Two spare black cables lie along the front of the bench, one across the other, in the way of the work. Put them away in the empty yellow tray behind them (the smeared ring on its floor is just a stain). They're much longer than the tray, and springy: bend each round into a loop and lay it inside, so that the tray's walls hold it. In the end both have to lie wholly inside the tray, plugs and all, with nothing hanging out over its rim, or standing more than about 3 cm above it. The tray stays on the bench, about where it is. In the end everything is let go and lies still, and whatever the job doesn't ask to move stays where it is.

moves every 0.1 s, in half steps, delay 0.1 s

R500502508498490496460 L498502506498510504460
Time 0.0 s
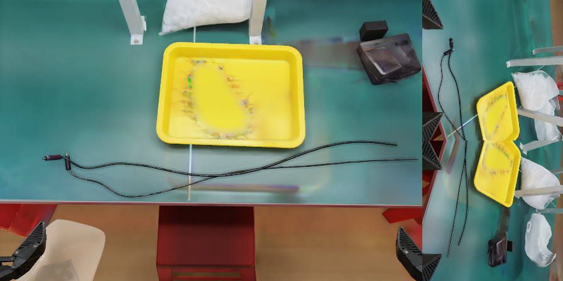C569 R587664284480560578596499527106e584617154 L424663286526558577595499469106e424625158

R501504514496480492460 L497504510494520508460
R503504528491466486460e616480544 L489506519493534514460e384478536
R504506536489456483460e639472565 L487506525493544518460e364466553
R504508540491450478460 L483512527491546522460
R504510542491452478463 L485514527491546524461
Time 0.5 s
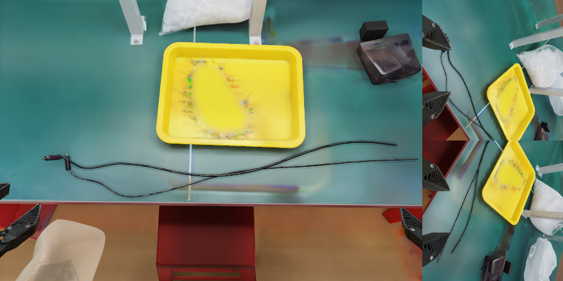C569 R587666291465568564583491554047e603613164 L424665290540567563581507442049e405621167

R500514542491452476476 L488512531491548524475
R500514546493452476489 L490516531491546524488
R496520544491452476500 L492522532493546524500
R496524546491452476500 L497528530491546524500
R490532549493454474500 L498536532491544526500
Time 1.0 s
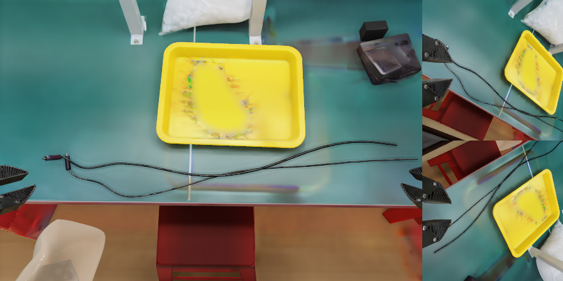C569 R586670301457581541550483585024e625603191 L422669298545580540547516413025e383609189

R491540551493456472500 L502540534491544526500
R481550553489456471500 L506554536492542530500
R481560559488458467500 L506564540492542534500
R473576563488460465500 L514582539488538537500
R469592564486464463500 L516594541486532539500
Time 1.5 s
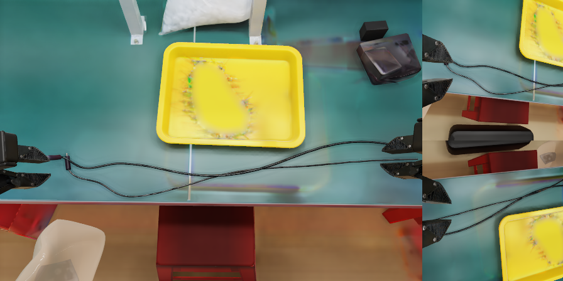C569 R581684316469593521512482598024e630588230 L424684308532593519509517402025e375593223

R467606562482470461500 L518606537484528541500
R461612556482476463500 L520614533482524539500
R460600550484482469500 L523602529484516531500
R464588540485486477500 L526586531487512525500
R473566529489492483500 L519564523491508516500
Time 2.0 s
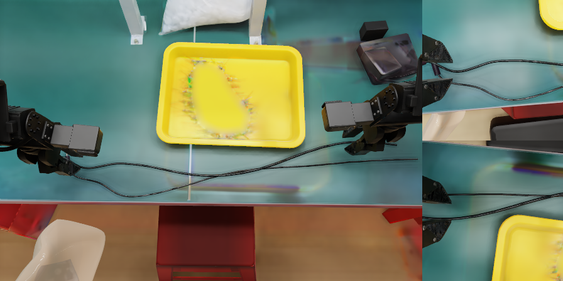C569 R573708331495600504489496599024e609580272 L429708318505600503488504401025e390580266

R477550521491494488500 L517548517493506512500
R489526511496498494500 L506526508496502506500
R496510504 L506508504
hold
L502498504
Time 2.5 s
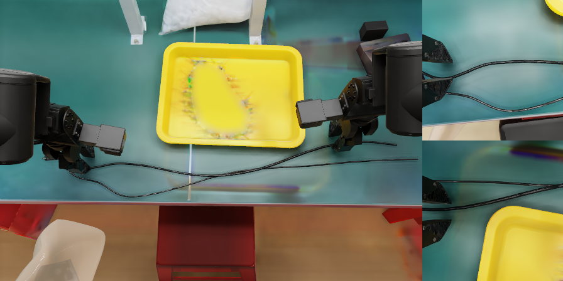C569 R570714334500600500486500599024e599586280 L431714320499600500485500401025e399584275

L502498504
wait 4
R504500498 L500502496
R506500494 L500502494
R508502492 L500502492
R506500496 L500502494
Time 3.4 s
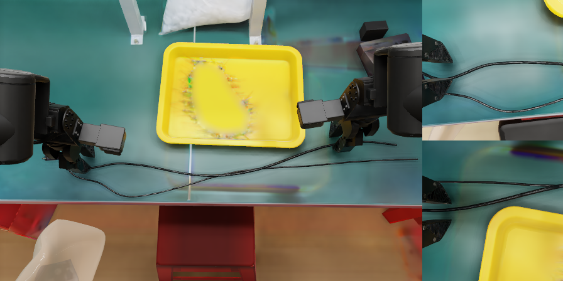C569 R571714333500600500487500599024e600586280 L431714319500600500485500401025e398584275

R508500496 L498502494
R510500496 L496502494
R512502493 L496502492
R506500496 L496502494
R502502496 L496504494
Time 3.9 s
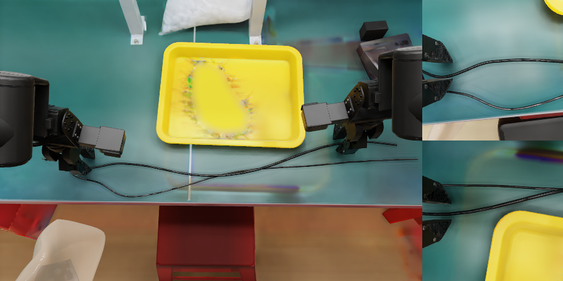C569 R573714332500600500487500599024e601586279 L431714319500600500485500401025e398585274

R502506498 L496508494
R502508498 L496512494
R502510498 L496512494
R500510498 L496512498
R498510498 L498512500
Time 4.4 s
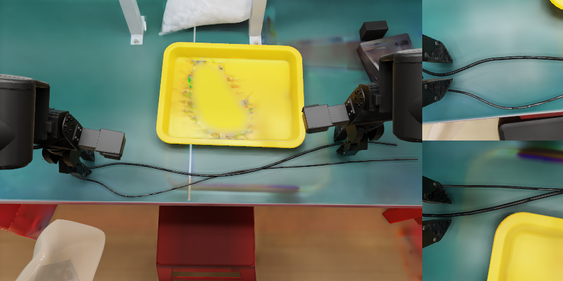C569 R573716331500600500487500599024e601587279 L430716318500600500486500401025e398585274

R498510500 L498512500
R500500500 L500500500
R500500500
hold
L500498498
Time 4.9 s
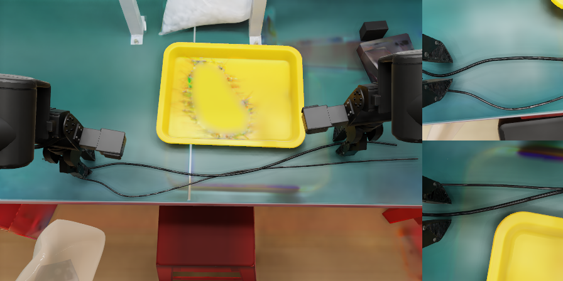C569 R573716332500600501487499599024e601587279 L431716318500600500486500401025e398585275

L498496498
hold
R500504498 L496500498
R500506498 L496502498
R500500500 L496500498
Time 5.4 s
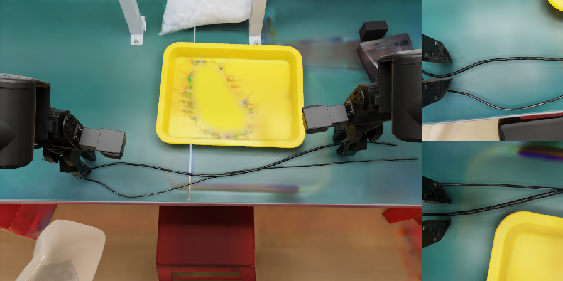C569 R573717332500600500487500599024e601587279 L431715318500600500485500401025e398585274

L498500498
R500498500
R500496500
hold
hold
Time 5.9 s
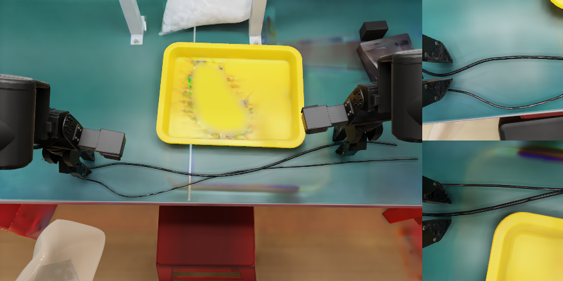C569 R573716332500600500486500599024e601587279 L430715318500600500485500401025e398585275

hold
R502500500500500500476 L500500500498498500475
R502500500500500500476 L500502500498498500475
R502500500500500500484 L500502502500500500484
hold
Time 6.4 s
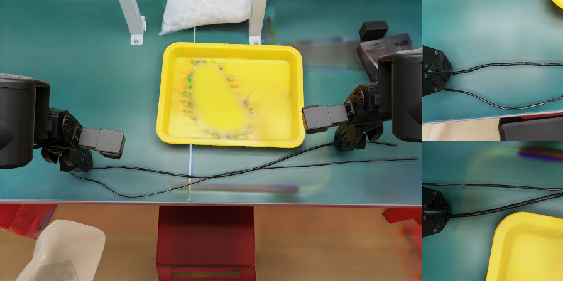C569 R573716332500600500487500599003e601587279 L430716318499600500486500401003e398585275

hold
hold
hold
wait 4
R500478500500502500497 L502476502
R498456498 L502456502500498498497
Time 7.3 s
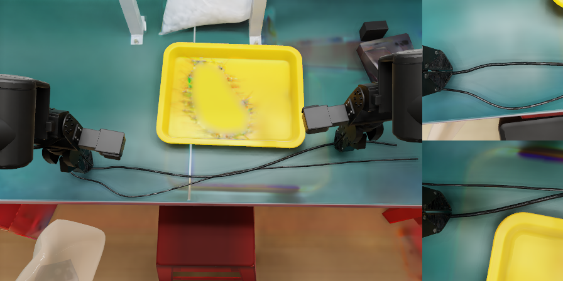C569 R573715331500600500487500599003e602585278 L430715317500600499485499401003e397583274

R496412500500516500497 L502410510502484498497
R494380496500526500497 L501378514502472500497
R486376501504544502497 L514374535504458500497
R482392497504558502497 L518390545502446500497
R484422493502562500497 L527422557502444500497
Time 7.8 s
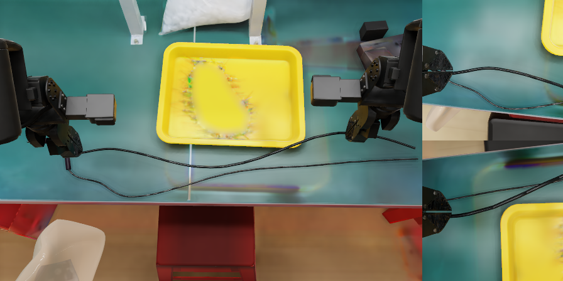C569 R573691328501600499519501598003e606575274 L432690321500600498517498401003e396575272

R486444495502562500497 L531444569504446500497
R488468495502564502497 L537468556502444500497
R488480497502566502497 L536480546502442500497
R482492505500566502497 L546492532500440500497
R475498517498564502497 L549498522500436500497
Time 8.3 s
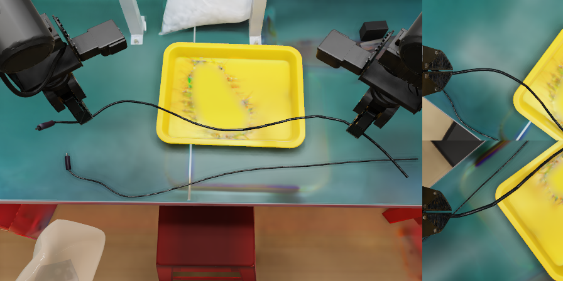C569 R570682327500600500571500570003e606577275 L440681333499600500565500424003e405578279

R469502522498564500497 L555502515500436498497
R467504522500564498497 L557502513498434498497e539510522
R461512520500564498497 L565510513498430500497e535500518
R455520514498566500497 L561518515500428504497
R450526510498564500497 L563524511498424504497
